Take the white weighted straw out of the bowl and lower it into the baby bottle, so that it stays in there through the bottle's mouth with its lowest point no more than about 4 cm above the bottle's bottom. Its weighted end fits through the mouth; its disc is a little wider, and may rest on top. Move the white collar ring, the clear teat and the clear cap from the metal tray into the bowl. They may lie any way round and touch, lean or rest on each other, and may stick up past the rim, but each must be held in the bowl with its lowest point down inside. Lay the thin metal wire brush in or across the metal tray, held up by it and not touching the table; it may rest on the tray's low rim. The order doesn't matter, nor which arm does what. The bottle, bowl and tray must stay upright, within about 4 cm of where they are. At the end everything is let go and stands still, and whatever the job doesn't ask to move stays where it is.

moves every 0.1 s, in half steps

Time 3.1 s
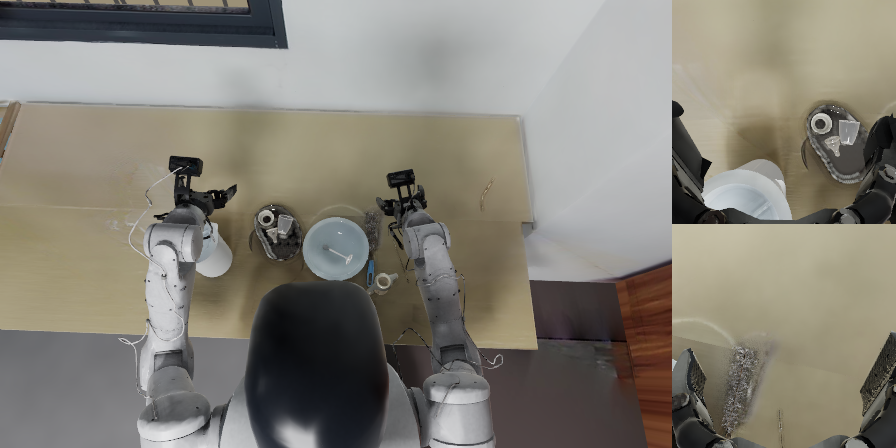C570 R541781374483561578598499522121e571769254 L416743363504558581600502494120e400756252

R497502495493500499500
R494502492487500497500
R483502486471500494493
R475504477458500491493
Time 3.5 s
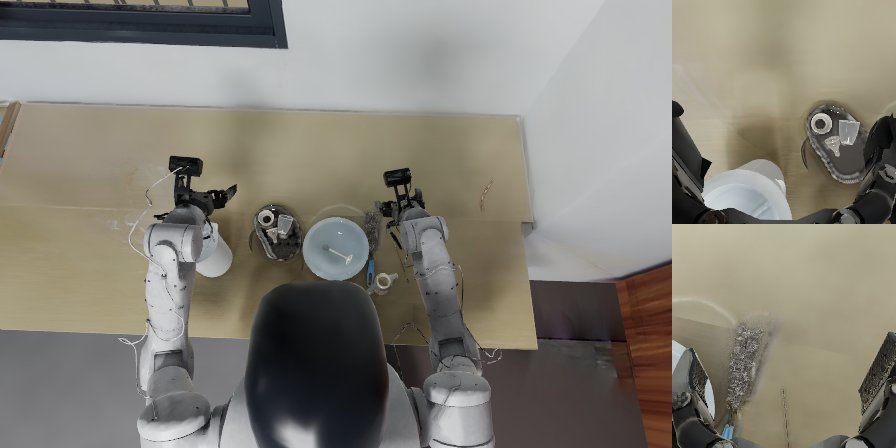C570 R540783370486574566598500522117e572766260 L416743363504558581600502494120e400756252

R469498474452502489488
R466500472448504488492e599378622
R465500471446510489488
R498512462441518480492e603280636
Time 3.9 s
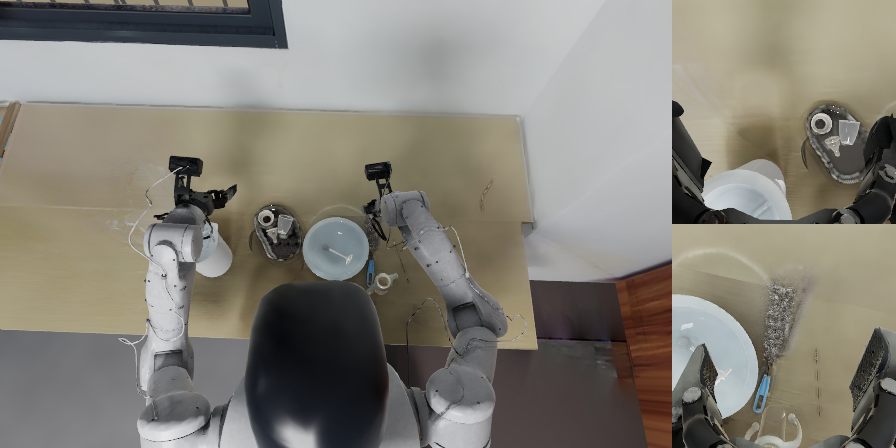C570 R528784363488592537598505520103e580748280 L416743363504558581600502494120e400756252

R505516457440530481487e533304613
R503512459442540483491e484334594
R499506467451548487487e459384568
R485502477465546495491
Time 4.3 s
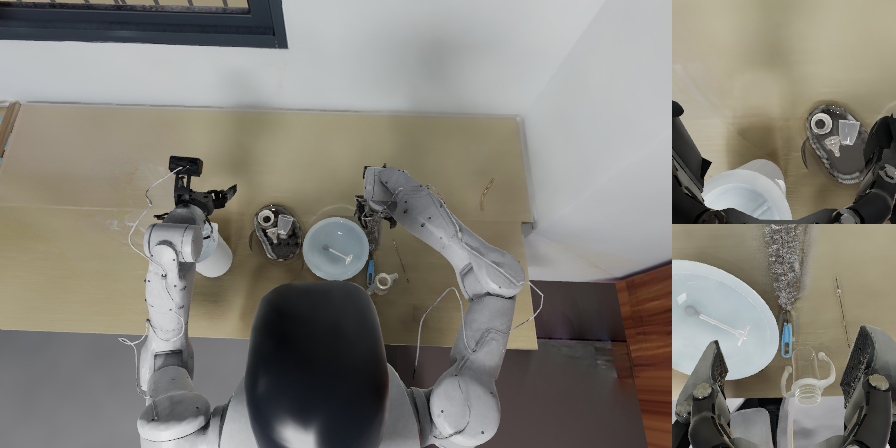C570 R525788353498600500600502490088e580721296 L416743363504558581600502494120e400756252

R475514474466540503488
R487510487482522503492
R502502501496506499495
hold
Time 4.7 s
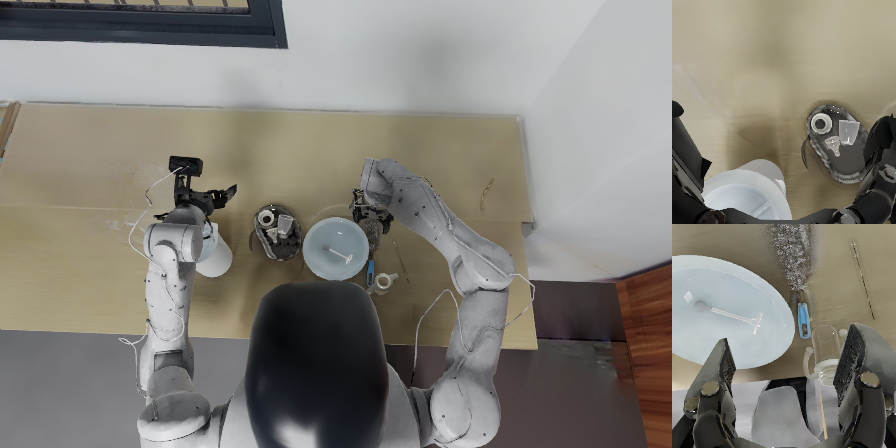C570 R523789351496599489597501477079e575718298 L416743363504558581600502494120e400756252

hold
hold
hold
R497500497496506502500
R495502496492510504500
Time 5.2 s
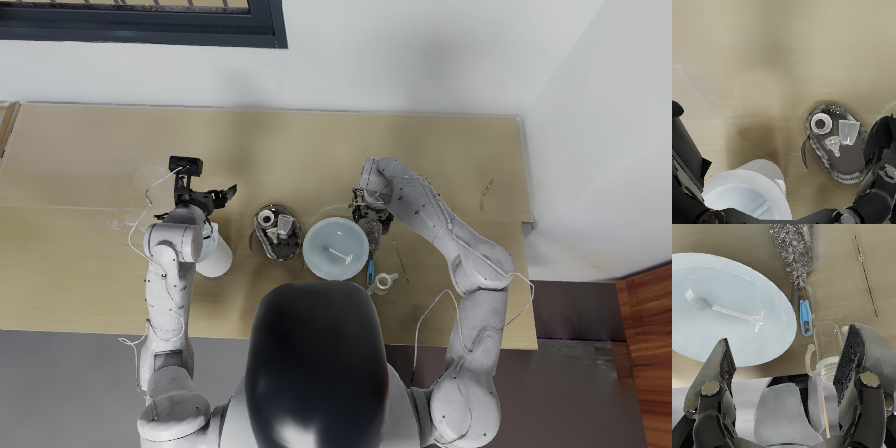C570 R522789350495599486597502475079e575717299 L416743363504558581600502494120e400756252

R491504492489510504500
R495504493492522501500e480398517
R495506493489534501500e471374520
R507506495490556497493e464356515
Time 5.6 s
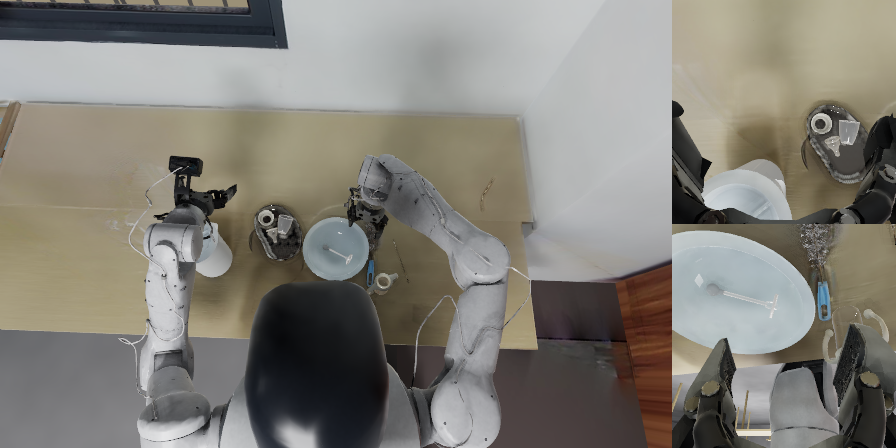C570 R517791347488597479594504468077e572709301 L416743363504558581600502494120e400756252

R511510496491576495493e465362507
R511514493496590492491e470370498
R512516489499602489495e485386493
R514520483500612484493e493396489
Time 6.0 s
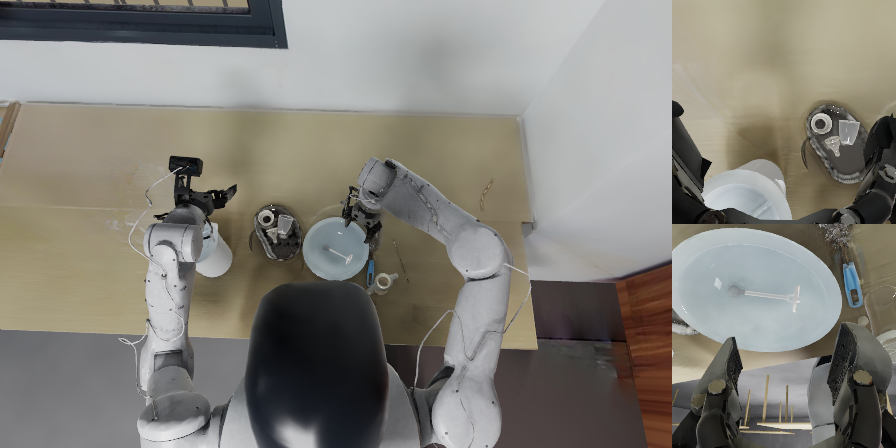C570 R512792346480596481584507446068e569697302 L416743363504558581600502494120e400756252

R518524476501620480495e492402485
R521528468501624474493e483406486
R526530459499630467495e477416486
R533534452496632461494e472432490
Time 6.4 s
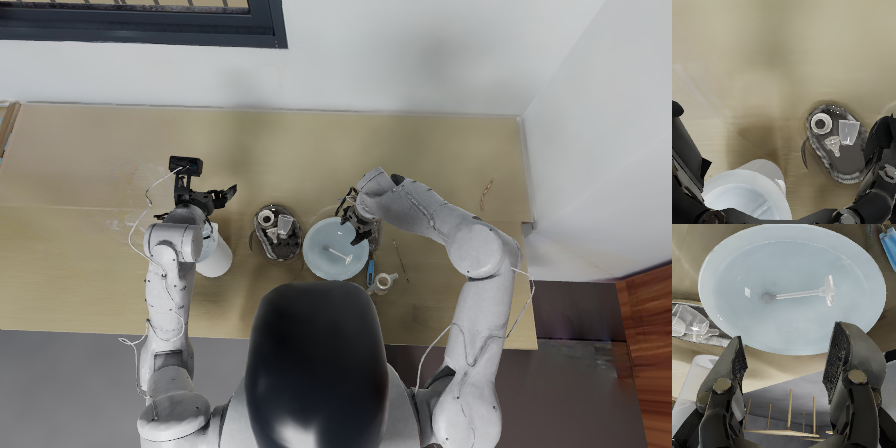C570 R507793346474596492562511423061e568689301 L416743363504558581600502494120e400756252

R535536443493630455500e522504495
R537536434487626453494e559586498
R527534418482618456495e561632499
R514530408475610461493e537648500
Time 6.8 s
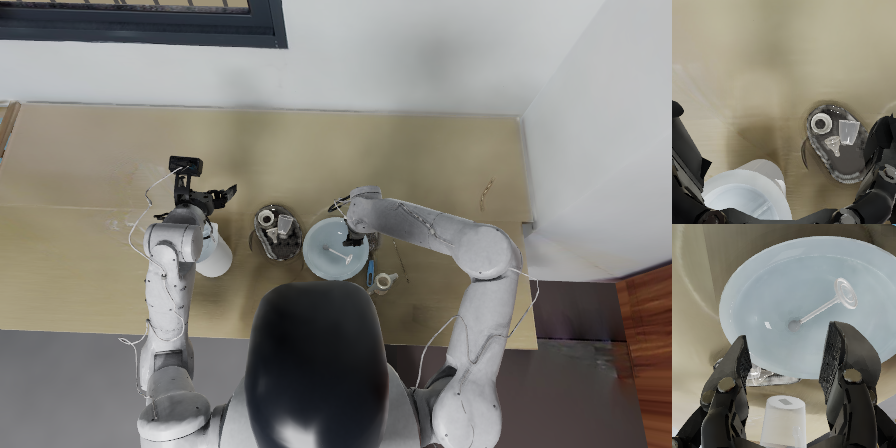C570 R508798345491599509508510401053e571696301 L416743363504558581600502494120e400756252

R504524407473602464495e507638501
R494520420473586473494e482612500
R479518441480560483500e467576501
R481512473491532492500
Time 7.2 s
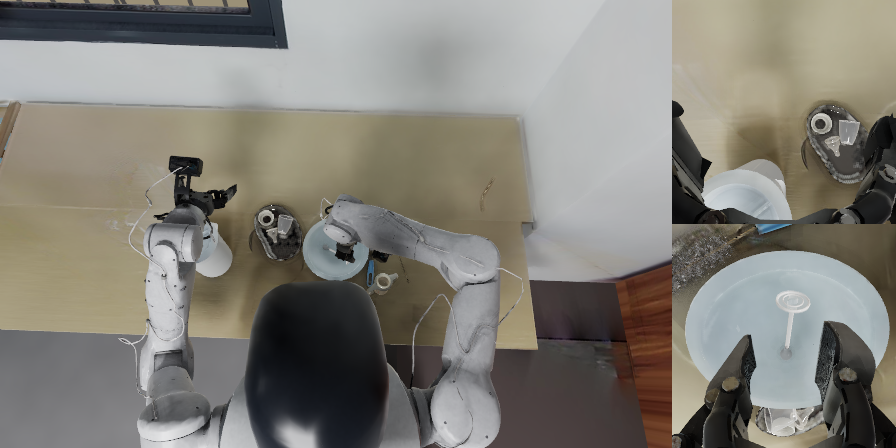C570 R508801333510599496458501409047e569714301 L416743363504558581600502494120e400756252

R488508490495518496500
R498504496497508497500
R500502497e498518496
Re501518496
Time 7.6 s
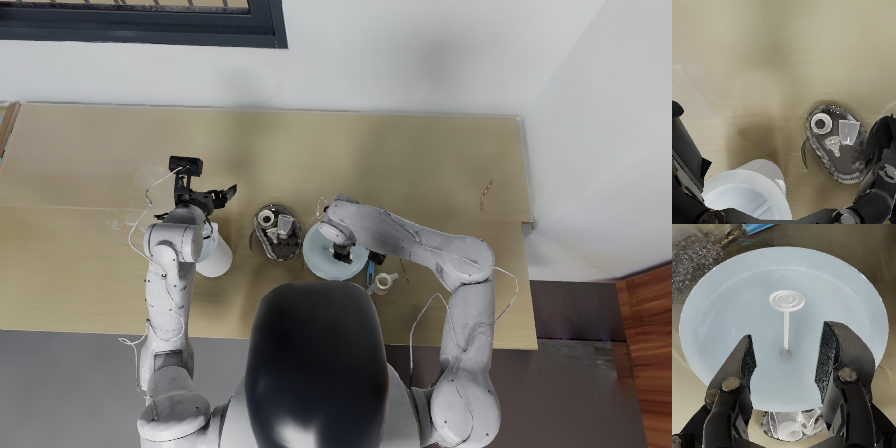C570 R507801333511599494453500412047e567717301 L416743363504558581600502494120e400756252

R500502497
hold
hold
hold
R501506498501502506500
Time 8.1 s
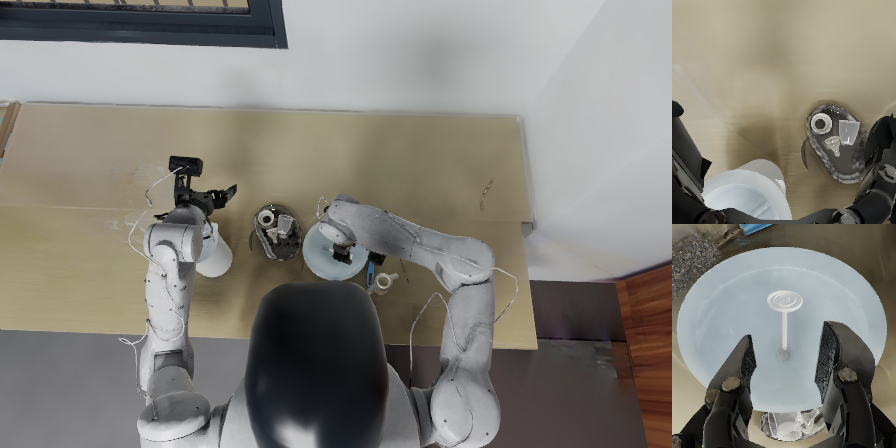C570 R507802333510599494453500412047e568718300 L416743363504558581600502494120e400756252

R500512500501504511500
R500526500502506523500
R497536500503508534500e564556464
R503552497501506527500e549570460
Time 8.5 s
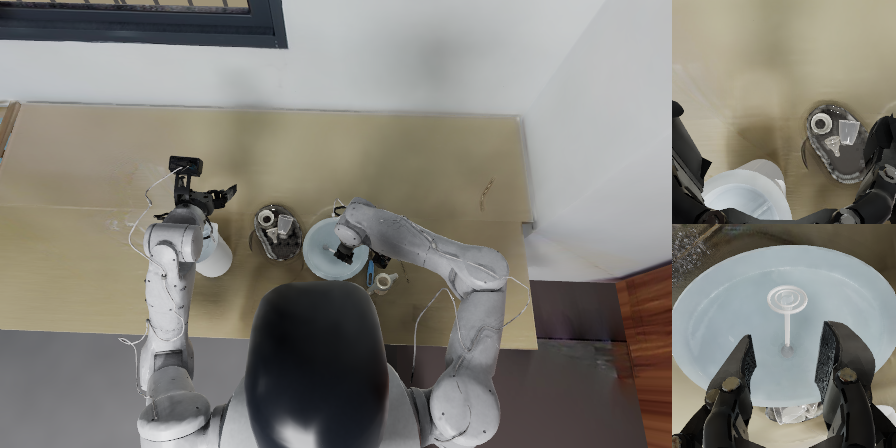C570 R506807334494600497450494414047e576724297 L416743363504558581600502494120e400756252

R499566492499504520500
R496552492499502510500
R504536495
R498516499500500500460e496528489
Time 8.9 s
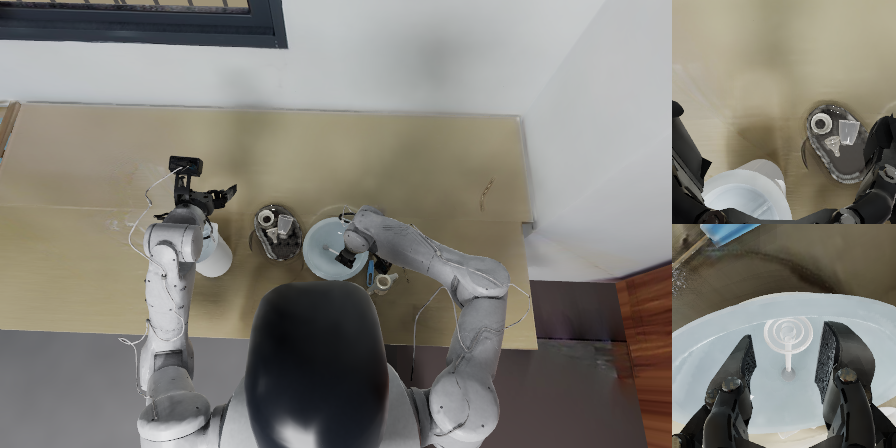C570 R506816333487599497449491415047e578731293 L416743363504558581600502494120e400756252

R497508497500500500460e497528487
R495502496499502502466
R498502496499500502469
R500502497499500502469
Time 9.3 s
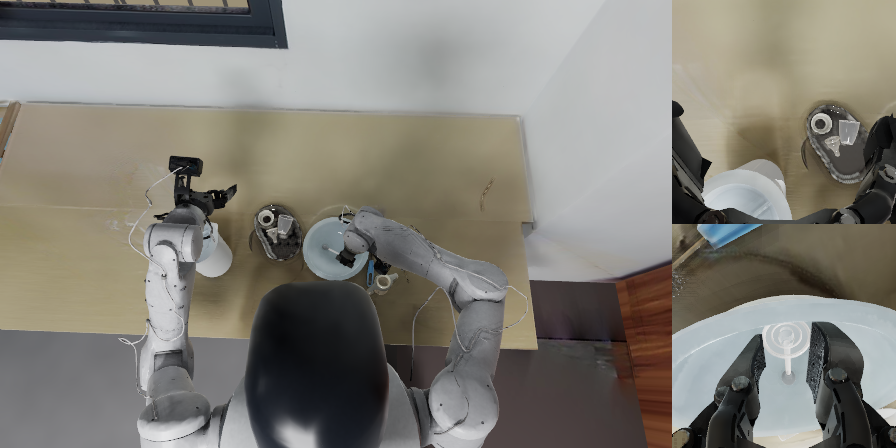C570 R506816333487599497449491415032e578734292 L416743363504558581600502494120e400756252

R498500499500500500469
R498488499
R500474497e504504495
R497444500e510496498
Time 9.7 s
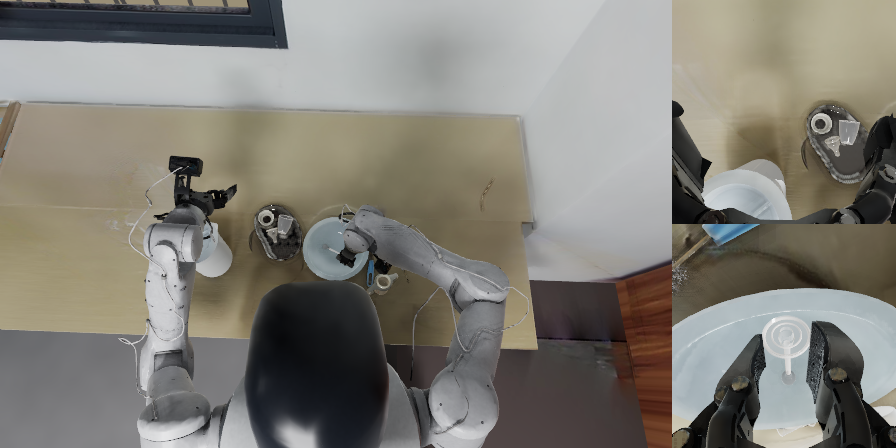C570 R507813333488599497449491415032e579734291 L416743363504558581600502494120e400756252

R497426500
R496434502
R496454505
R497478500
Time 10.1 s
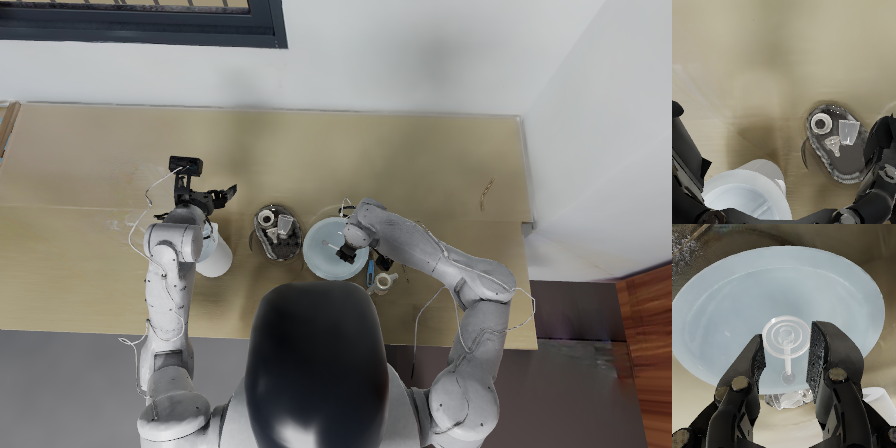C570 R506802333487599497449491415032e580731292 L416743363504558581600502494120e400756252

R499490502
hold
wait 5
R500498500498492499490
R502496501497486497490
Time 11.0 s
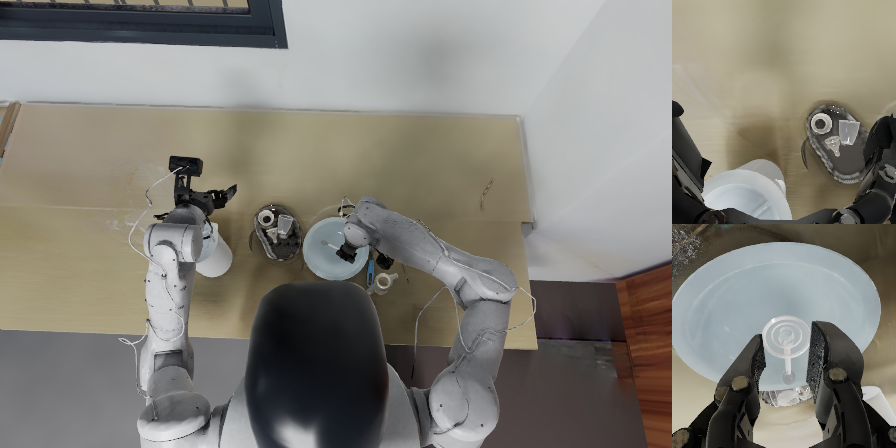C570 R506801333487599496451490413032e580731292 L416743363504558581600502494120e400756252

R503490505498470493490
R505486507499456489490
R505482509499450486490
R507482511499446486490
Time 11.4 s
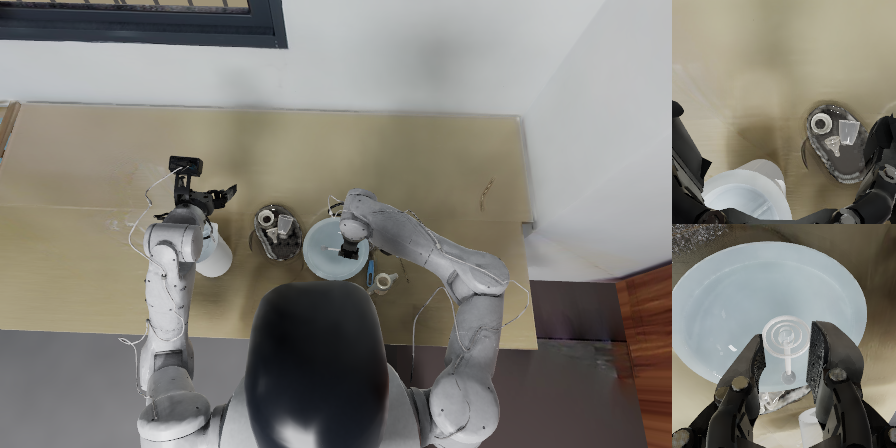C570 R508798334498600491482491402032e575726296 L416743363504558581600502494120e400756252

R507482511502444486490
R508480509503446484490e474442525
R509480511506444484490
R511478512508444484490
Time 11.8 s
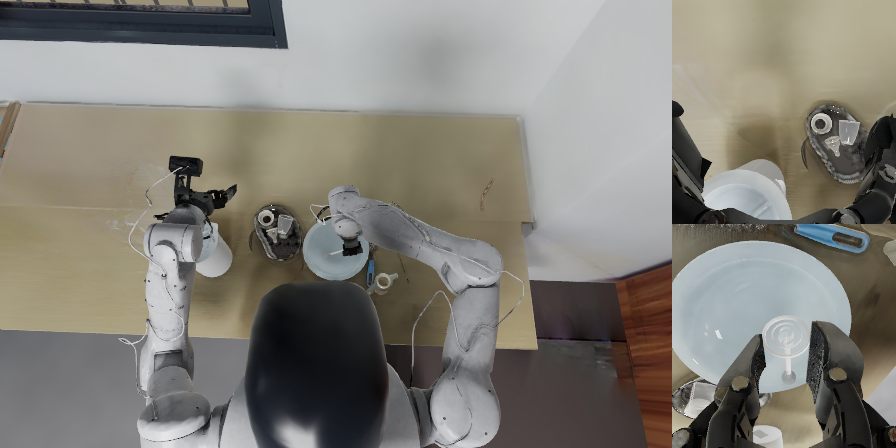C570 R510794335511599496522493403032e570718300 L416743363504558581600502494120e400756252

R510480506508444484490e485454511
R509480505510442485490
R510480506513442485490
R509482502512444486490e503460503
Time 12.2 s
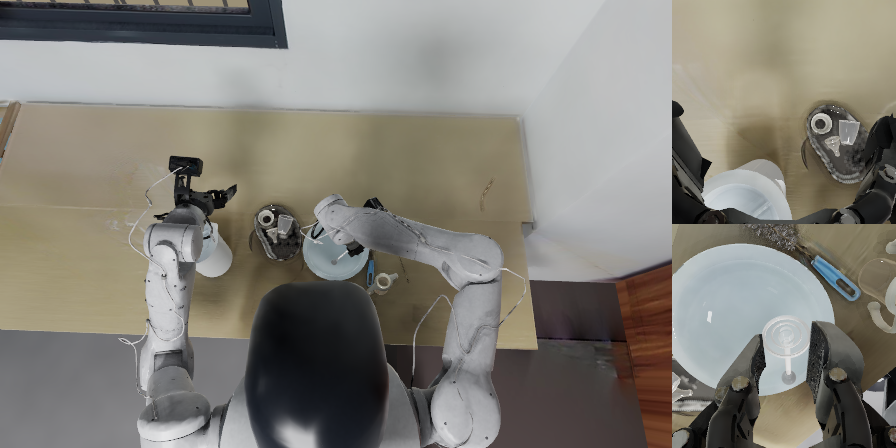C570 R511790336521597510559495420032e569710301 L416743363504558581600502494120e400756252

R512482502513444487490e499416504
R515478504516444487490
R519476503519444487490
R522476502519444487490
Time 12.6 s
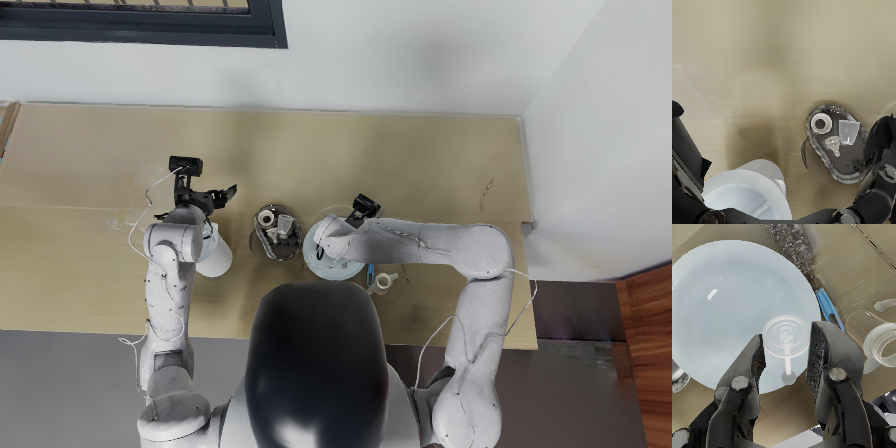C570 R513787337519594529586498449032e569692301 L416743363504558581600502494120e400756252

R519480495519444490490e514432483
R518480494520444491490
R517482488521446494490
R517484486521446497490e546466473
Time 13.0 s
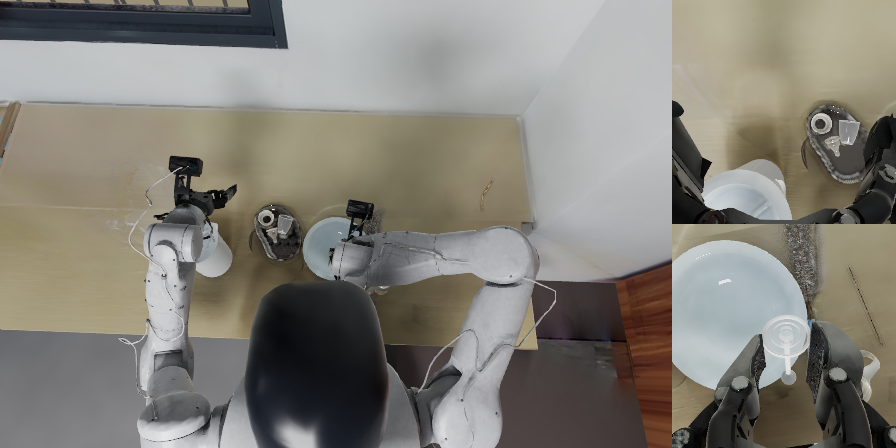C570 R515782337507586550599499488032e576684297 L416743363504558581600502494120e400756252

R518486481521448500490e543452468
R524482484523448501490
R525484479522448502490
R528486476523450504490e538452454
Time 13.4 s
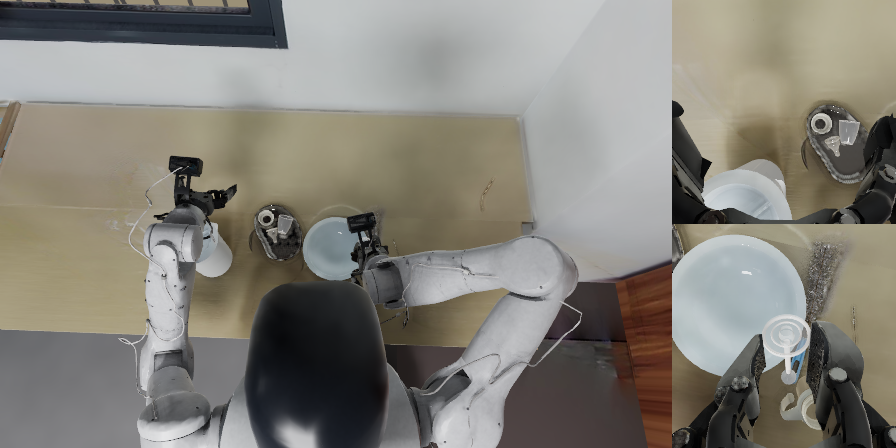C570 R517778334481575563596501528032e585675289 L416743363504558581600502494120e400756252

R529486472525452508490e540458452
R532486472526452509490
R535488467524454512490
R537490465524456515490
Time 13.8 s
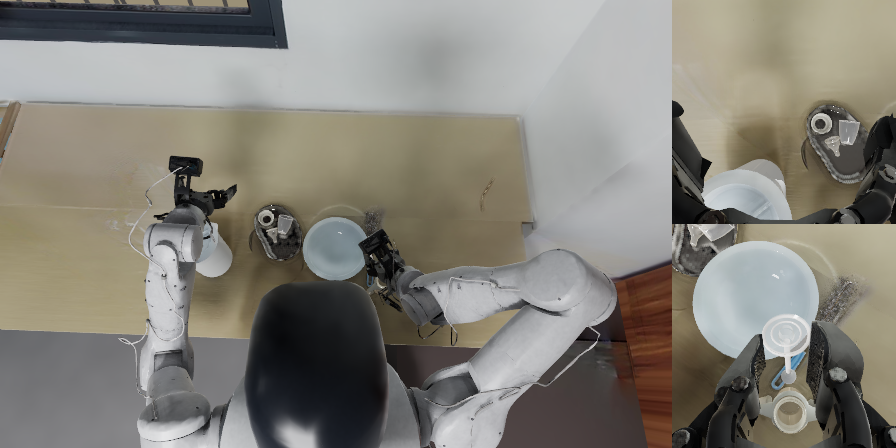C570 R519774328454561564581501558032e592669281 L416743363504558581600502494120e400756252

R541492461525458521490e542506465
R544494456523460522490e543520473
R547496453522466524490
R543498452521470525490
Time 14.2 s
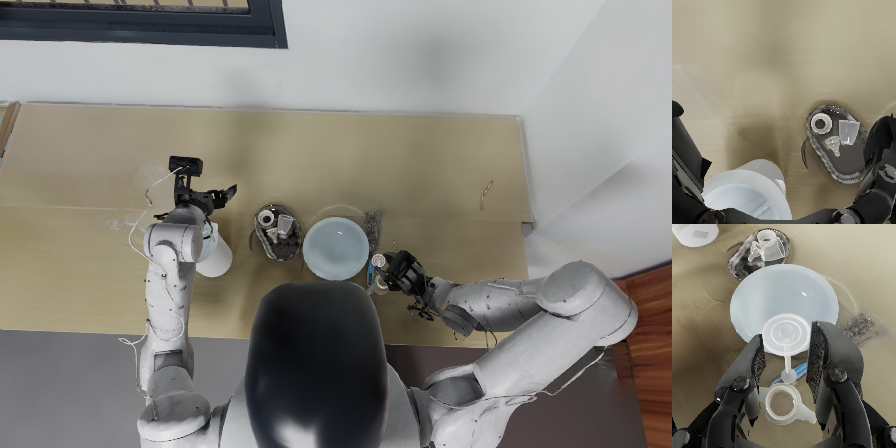C570 R526770317423535553557500582032e600673276 L416743363504558581600502494120e400756252

R532506462513480519490
R523508475507488511490
R510504488503494505490
R508506496
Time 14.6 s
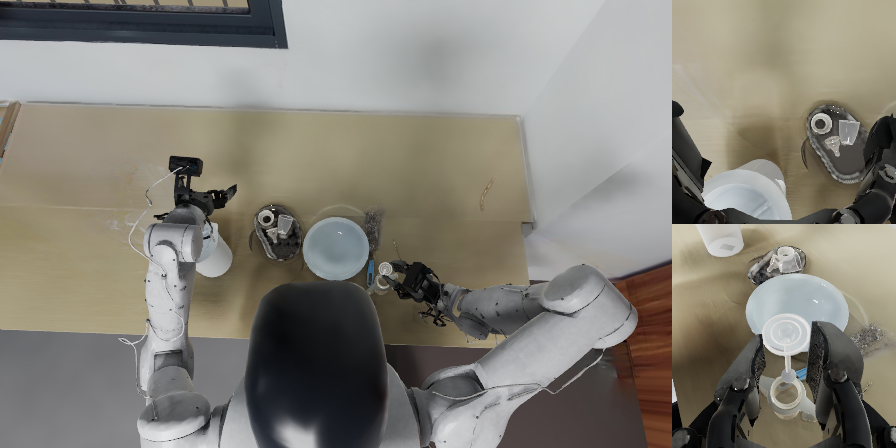C570 R529770313416526548550500587032e603677275 L416743363504558581600502494120e400756252

R504504498
R501504498
R501504498
R501504498
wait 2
R506514492
R512524486
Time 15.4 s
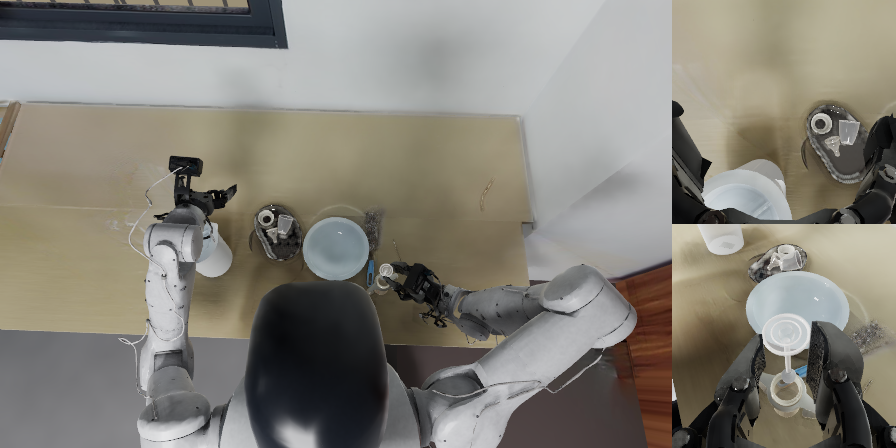C570 R530772312416526548550500587032e604679276 L416743363504558581600502494120e400756252

R509536489
R504544495
R501550498
R501556498
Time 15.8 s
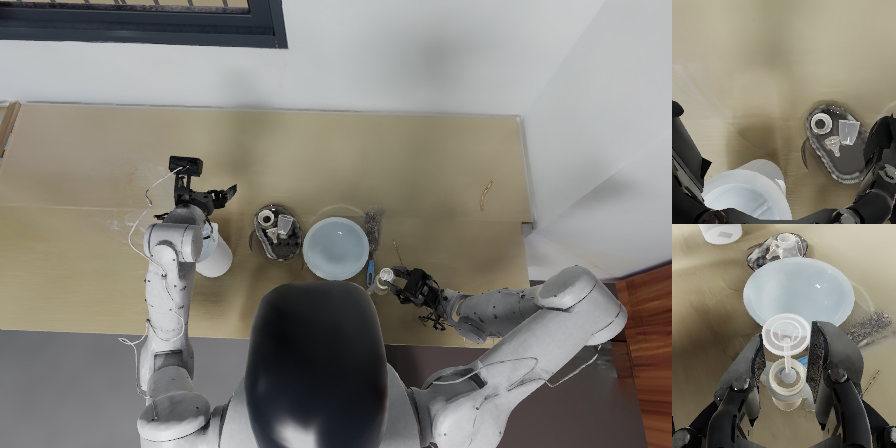C570 R531780312416526548550500587032e605688277 L416743363504558581600502494120e400756252

R503566500
R503574500
R503560497
R501542496e503540500
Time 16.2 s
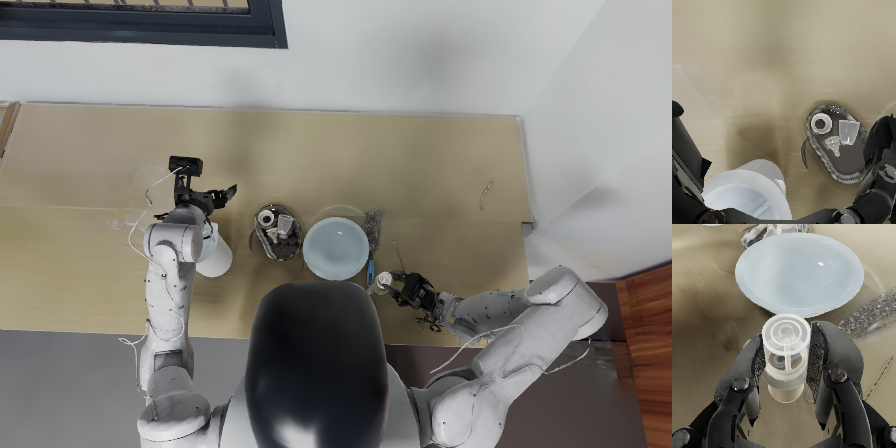C570 R531792312416526548550500587032e605699280 L416743363504558581600502494120e400756252

R500520497498500499521e507520495
R501508498498500499521
R498500499499500502518
hold
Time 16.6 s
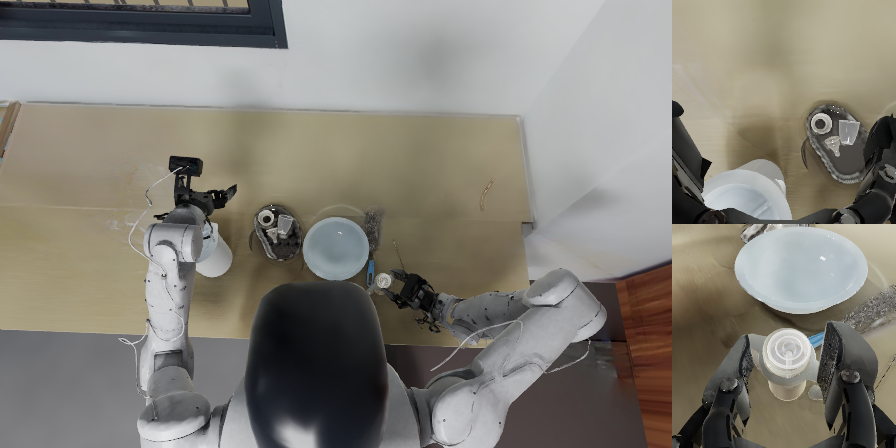C570 R531794311416526548550500587051e606701279 L416743363504558581600502494120e400756252

hold
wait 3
R502484501 L511512499497502500500
R503468503500502497500 L523524501492504501500
R513458522491512482500 L551554501483508502488
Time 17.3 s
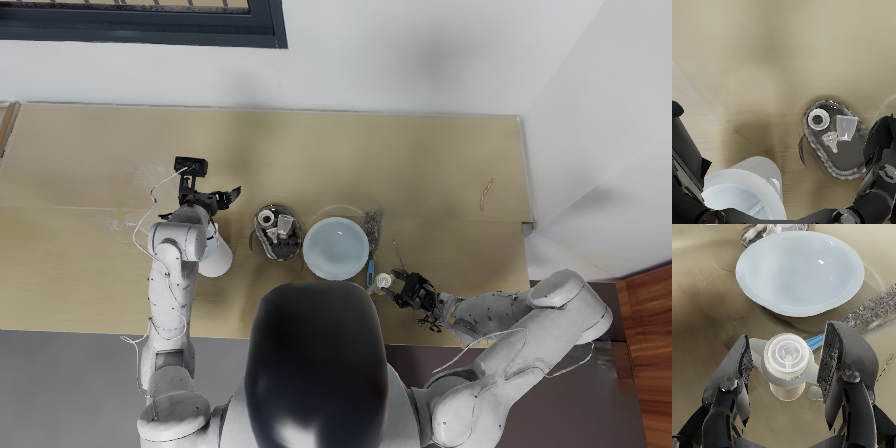C570 R532791312418530549552501585051e606695278 L419747363505562579600502492119e400756253

R524456540482520469500 L571574502477512502488e497488519
R526466553477524465492 L587596499472516503480e498484524
R529486556474526463492 L582604501469516506487
R530502551470526462489 L582612501466516506481
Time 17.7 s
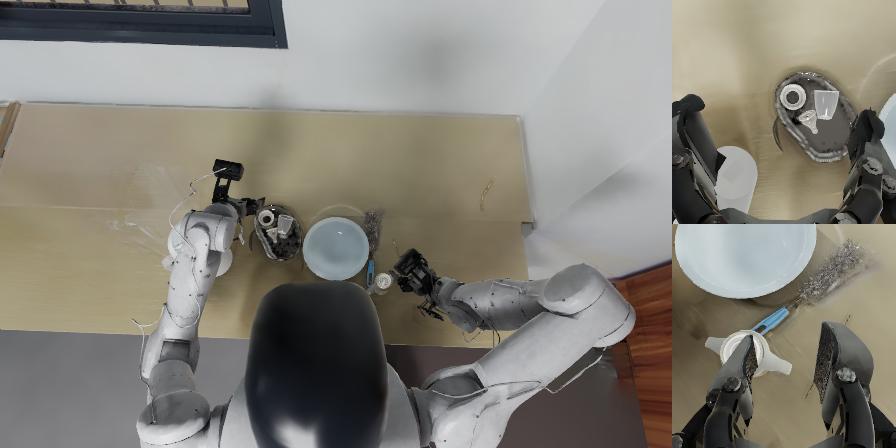C570 R539789322441560554568502573044e602677276 L436766363511576564598501482096e403754258

R526506550468526463493 L580614501466516506487
R520514545466524466491e463464513 L570618501468516507481e525484539
R516522540464524468494e461482525 L565622500470516508487e526480540
R515530536463526472492 L547618500471514510483
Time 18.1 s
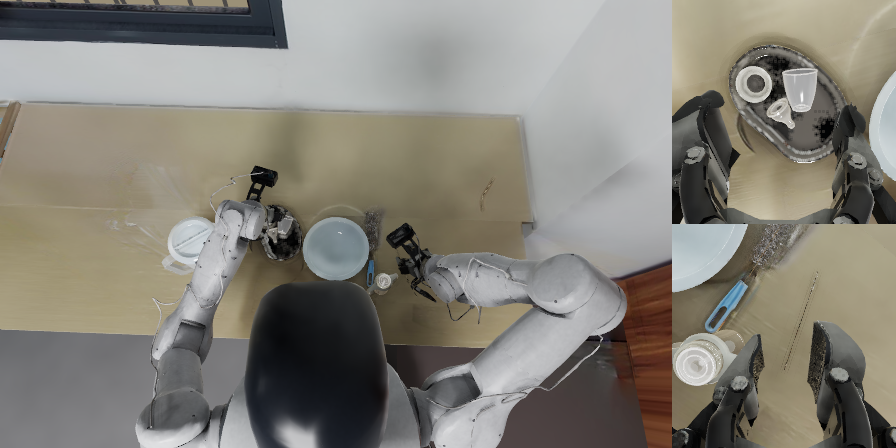C570 R545794330469585543582501557033e593670280 L450791363513589544595501470074e409752265

R511540527461526472494 L545612499472512508489
R509552520458526473491 L528578500482508506490
R506556518457526477494 L517548498489506504495
R505558512459524481492 L504520501e498486514
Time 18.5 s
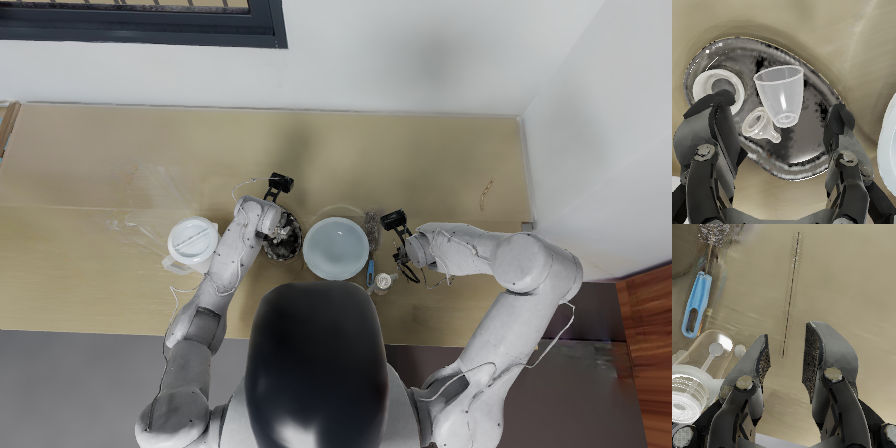C570 R548804333491598517592501539024e581674291 L456805363512594532594500465062e416750270

R504556511460524482495 L504506501e489486509
R502542507473516488500 L495500503
R501528508485508493500e485540518
R502514501490504497500e499522507
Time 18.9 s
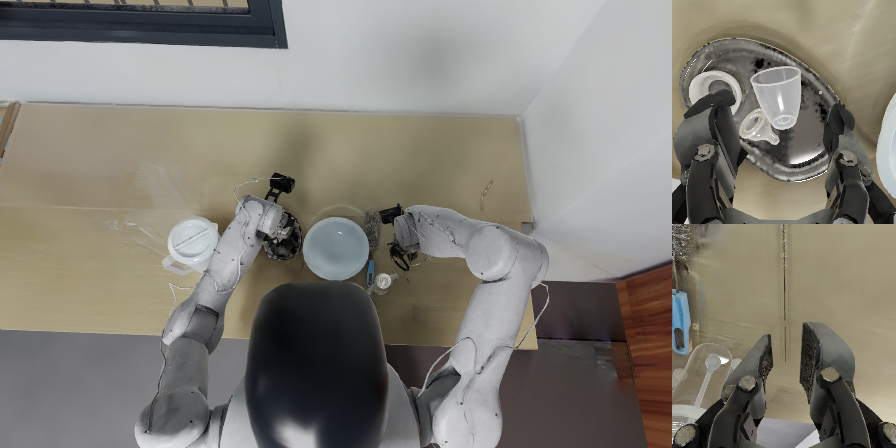C570 R548811335500600500596500529020e574683297 L456805363512594532593500464062e415748271

R499504502
hold
hold
hold
L500508503500492500500
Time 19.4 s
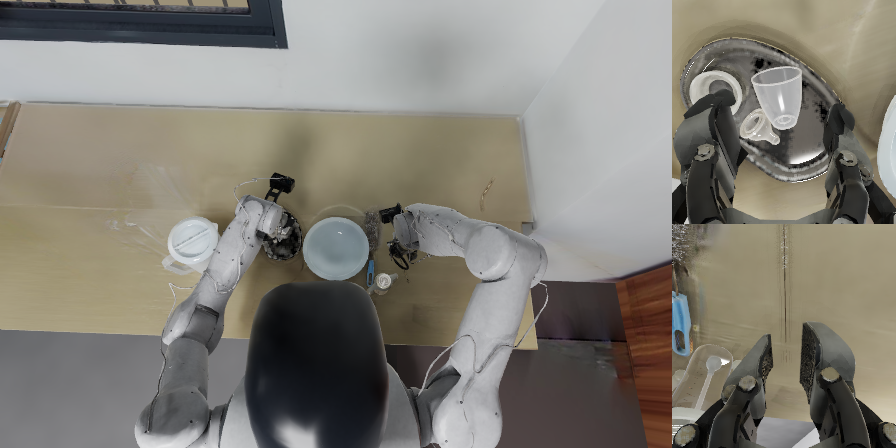C570 R548812335500600499596501529020e574684298 L455806363512594532594500466062e415748271

L501516506500486500500
L503540505500484500492
L503564505498482499492
L503562497497490500495
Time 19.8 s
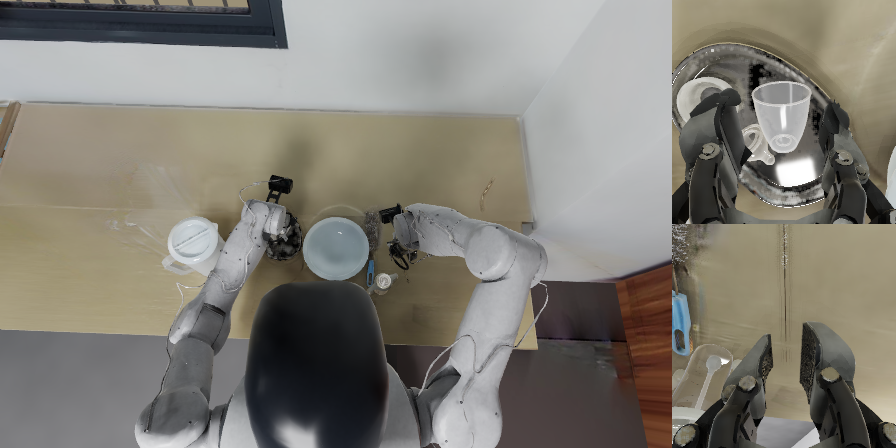C570 R548812335500600499596501529020e574684298 L455814365508594534597500477055e419749271

L502544494
L503520497500500500460
L503508497498500499460
L503504497498500499460
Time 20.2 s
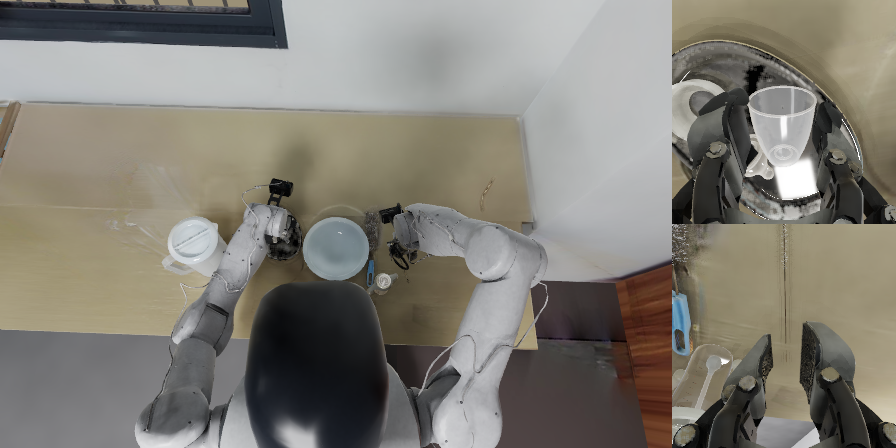C570 R548811335500600499596501529020e574684298 L455817365508594533597500477045e420750271

L503504497500500500460
L503504497500500500460
L503502497e493494505
L503492497e491492505
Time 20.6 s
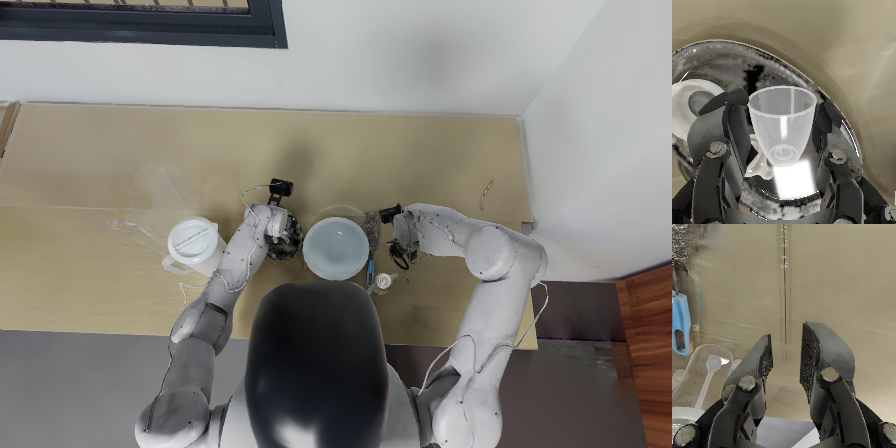C570 R548811335500600499596501529020e574684298 L455817365508594533598499478045e419749272

L500480497
L503454500
L503436503
L503444505
